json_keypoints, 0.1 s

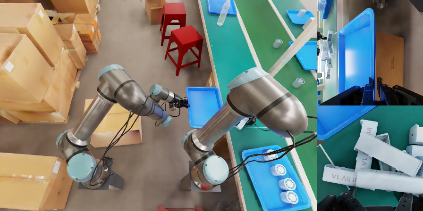R 359 -654 11, 0 0 -100, 84 -54 0, 79. L 468 -249 -8, 0 -77 -64, -1 63 -77, 13. Camera -130 -31 1015, 50 -1 -86, 1 -100 2
{"right": {"points": [359.7, -654.6, 131.3, 317.6, -627.6, 11.5, 401.0, -681.2, 11.1]}, "left": {"points": [467.9, -156.7, 67.7, 468.3, -239.0, -21.1, 468.6, -259.7, 4.1]}}

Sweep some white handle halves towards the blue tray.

{"right": {"points": [406.7, -592.9, 132.3, 363.3, -568.9, 12.4, 449.8, -616.6, 12.2]}, "left": {"points": [468.0, -156.6, 67.7, 468.4, -243.0, -16.2, 468.6, -255.7, -0.8]}}
